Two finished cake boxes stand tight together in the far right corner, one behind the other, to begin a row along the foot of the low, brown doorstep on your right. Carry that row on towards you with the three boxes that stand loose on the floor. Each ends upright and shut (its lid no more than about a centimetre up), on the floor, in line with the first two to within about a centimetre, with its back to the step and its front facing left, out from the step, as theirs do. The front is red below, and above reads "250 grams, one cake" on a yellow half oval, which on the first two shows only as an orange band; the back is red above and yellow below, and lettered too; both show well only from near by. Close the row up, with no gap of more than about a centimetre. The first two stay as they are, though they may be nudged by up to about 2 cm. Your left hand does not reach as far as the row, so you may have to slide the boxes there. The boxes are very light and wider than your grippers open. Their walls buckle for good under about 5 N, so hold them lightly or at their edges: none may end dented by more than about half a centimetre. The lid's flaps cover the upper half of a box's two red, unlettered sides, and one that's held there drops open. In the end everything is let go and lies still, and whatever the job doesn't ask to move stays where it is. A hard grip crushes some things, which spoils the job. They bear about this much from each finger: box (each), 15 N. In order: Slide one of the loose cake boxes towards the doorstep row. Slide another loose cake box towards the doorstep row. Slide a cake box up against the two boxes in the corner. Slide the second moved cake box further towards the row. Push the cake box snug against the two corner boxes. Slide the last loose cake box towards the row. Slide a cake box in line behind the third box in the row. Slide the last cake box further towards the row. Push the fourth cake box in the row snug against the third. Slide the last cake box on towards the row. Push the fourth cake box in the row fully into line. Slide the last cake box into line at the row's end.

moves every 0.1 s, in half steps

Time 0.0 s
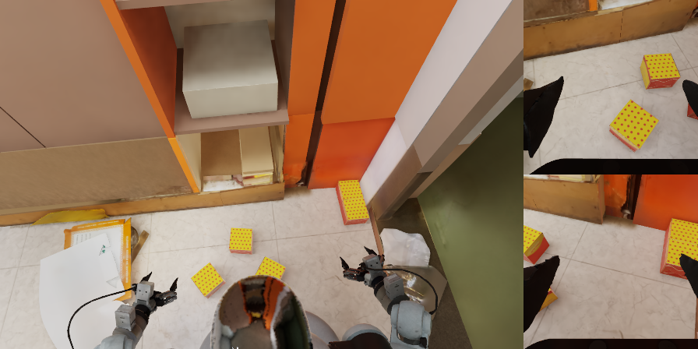C561 R572780328470557577593499537092e572747183 L411782308514559579599499483092e418725161

L524520503492508502500
L546540509486516503500
L573562515480526505500
L587576515476532507500e371500580
L595582518473534508500e357500607
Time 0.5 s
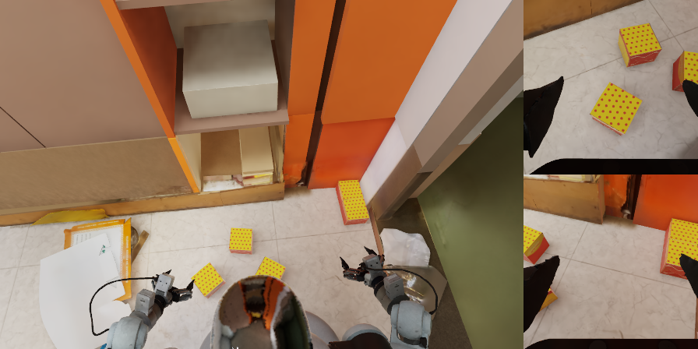C561 R572780328470557577593499537092e572747183 L426795310525572564594499465092e398727174

L595586516473534510500
L597586516477534511500
L595588518479534511500e376486689
L591594514483536511500e406494693
L587600513487536513500
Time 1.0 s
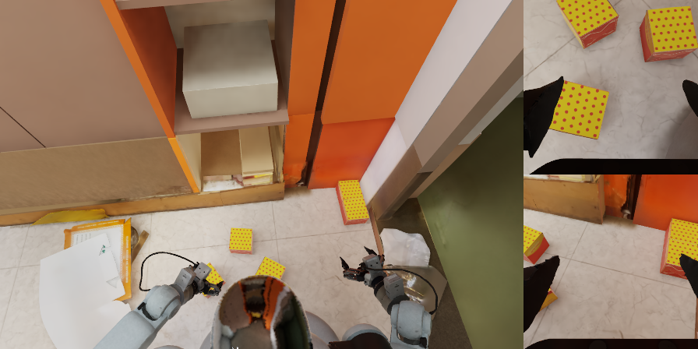C561 R572780328470557577593499537092e572747183 L451817314534584542580498440092e372730213

L593604514489536509500e488546658
L595608518492538507500e513560645
L595610520496536504500
L589606520498534502500
L587606515498532500500
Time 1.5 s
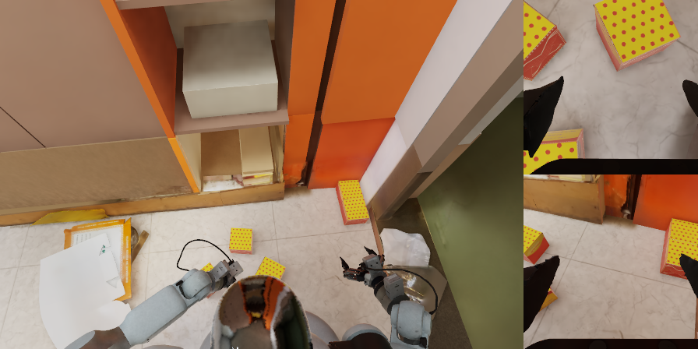C561 R572780328470557577593499537092e572747183 L475842318542587526557497418092e378745242

L585604519500532500500
L567590516500526500500
L551574513500520500500
L521542509500510502500e524512540
L504516504e507498520
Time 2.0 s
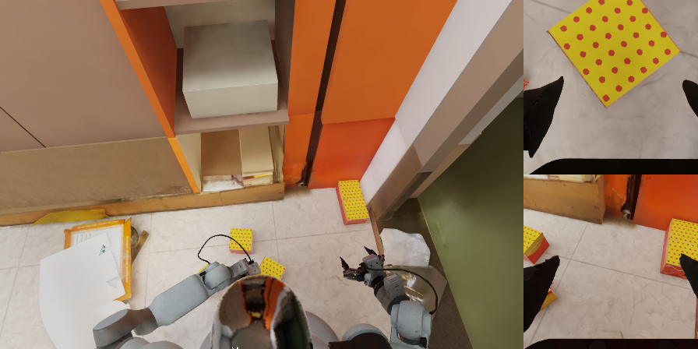C561 R572780328470557577593499537092e572747183 L490858320547586518541497409092e389755256

L496502504
hold
hold
L498524502
L498548500498500502500
Re535472490 L498576498496500506500
